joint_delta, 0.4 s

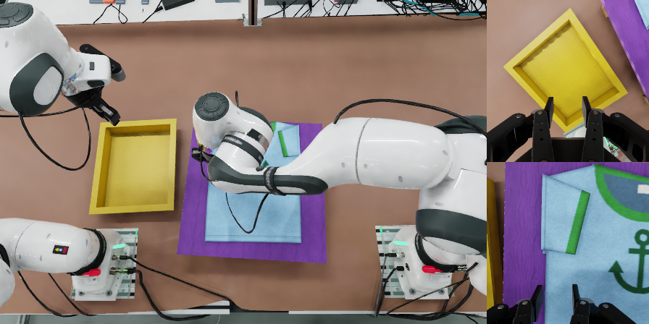R joints 77 29 -10 -94 6 129 66, 257 129 177, 4 9 -99, -2 -100 -9, 39. L joints -7 -37 -10 -144 -6 106 21, 334 405 340, 0 0 -100, -59 -81 0, 40. Camera -42 23 1043, 32 2 -95, -1 -100 -3

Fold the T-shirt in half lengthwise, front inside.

R482520518511533528472499 L500500500500500500500499
